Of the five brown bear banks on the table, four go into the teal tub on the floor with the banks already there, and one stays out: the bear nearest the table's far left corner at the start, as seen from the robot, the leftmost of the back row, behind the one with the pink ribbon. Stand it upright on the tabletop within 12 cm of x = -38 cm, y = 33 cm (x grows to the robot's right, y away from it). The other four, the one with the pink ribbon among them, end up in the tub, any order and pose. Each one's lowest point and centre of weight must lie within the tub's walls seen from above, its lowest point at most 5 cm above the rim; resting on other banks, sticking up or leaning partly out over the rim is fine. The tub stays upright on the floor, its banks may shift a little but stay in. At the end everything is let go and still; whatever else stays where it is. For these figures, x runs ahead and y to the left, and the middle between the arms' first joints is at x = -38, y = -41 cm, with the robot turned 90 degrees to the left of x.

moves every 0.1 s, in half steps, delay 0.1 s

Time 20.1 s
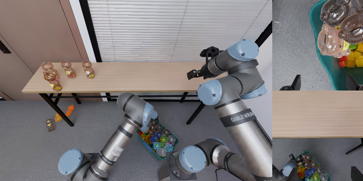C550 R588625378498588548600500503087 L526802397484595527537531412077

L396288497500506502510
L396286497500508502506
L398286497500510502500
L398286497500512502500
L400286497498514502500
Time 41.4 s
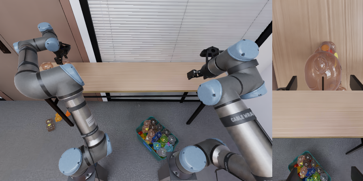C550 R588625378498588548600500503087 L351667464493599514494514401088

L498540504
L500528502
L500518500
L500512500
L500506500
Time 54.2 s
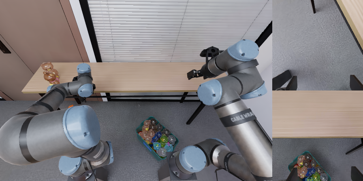C550 R588625378498588548600500503087 L410695392481598504541504591088

L322346535504492494500
L320350539504494496500
L315360551502494496500
L313370558502494496500
L308388574
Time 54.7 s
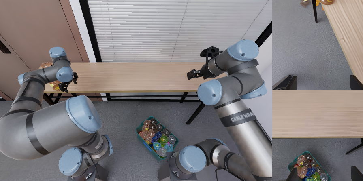C550 R588625378498588548600500503087 L381671399484599505538502593088

L305402584
L309424598
L312442608
L332464609
L352480605
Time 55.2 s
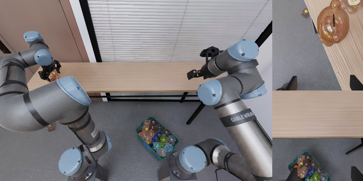C550 R588625378498588548600500503087 L352658412485599505536501593088

L385492588
L412498570
L443500547
L464500528
L481498515
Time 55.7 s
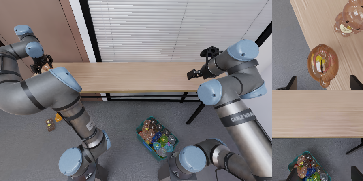C550 R588625378498588548600500503087 L336656424485599505536501593088

L492498508
L496496504
L498496502
L498496500
hold
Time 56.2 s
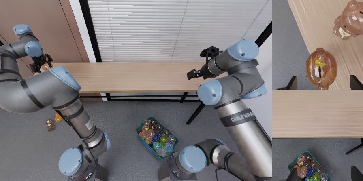C550 R588625378498588548600500503087 L334656426485599505536501593088

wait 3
L502510498500498498500
L502520498
L500544496500496498500
L500566496500494498500
L496576498
L494580500
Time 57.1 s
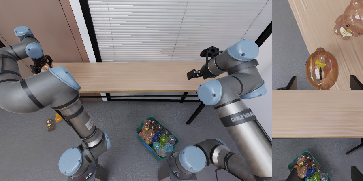C550 R588625378498588548600500503087 L334660425485599505535500594088

L494574500
L494566502
L494552500
L496540500
L498528500
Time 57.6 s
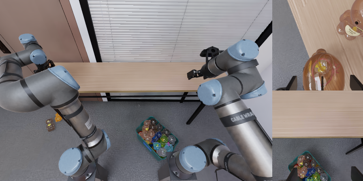C550 R588625378498588548600500503087 L333670425486599505534500594088

L498518500
L500512500
L500508500
L500506500
L500506500
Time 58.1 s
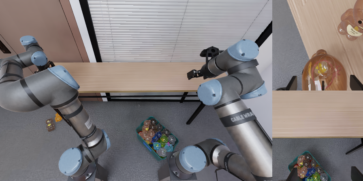C550 R588625378498588548600500503087 L333672426486599505534500594088

L500504500
hold
hold
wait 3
L500500500500500500460
L500500500500500500460
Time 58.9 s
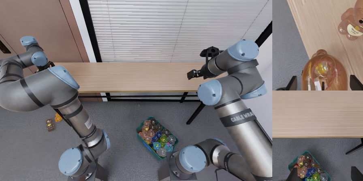C550 R588625378498588548600500503087 L333673426486599505534500594088

L500500500500500500460
L500502500
L500500500500500500460
L502500500500500500460
L502488498500500500460
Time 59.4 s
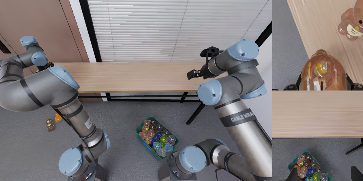C550 R588625378498588548600500503087 L333673426486599505534500594067

L502474498500500500460
L515452489
L525432479
L563438451
L598452423
